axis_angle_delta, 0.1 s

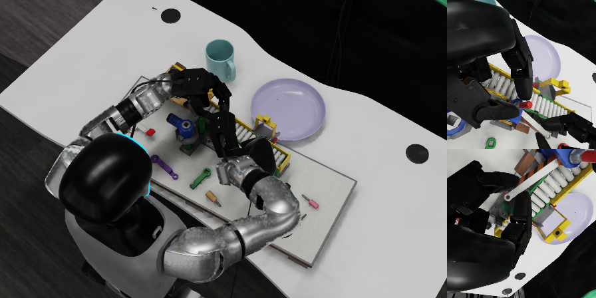R 343 -21 139, 24 62 -75, 93 -37 -1, 9, tips -8 76 129, -6 95 126, -48 45 62. L 367 51 180, -28 -72 -64, -95 30 8, 13, tips 6 -79 129, 8 -95 128, -40 -46 63. Camera -286 -384 1383, 42 27 -86, 55 -84 0

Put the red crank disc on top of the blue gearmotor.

right position: 0.0 0.0 0.0; rotation: -0.26 0.89 0.38 0.1; gripper: 1.4; thumb: 0.0 0.1 0.0; index: 0.0 0.0 0.0
left position: 0.2 -0.2 0.5; rotation: -0.02 -0.86 -0.51 1.0; gripper: 2.4; thumb: 0.0 0.1 0.0; index: 0.0 -0.1 0.0
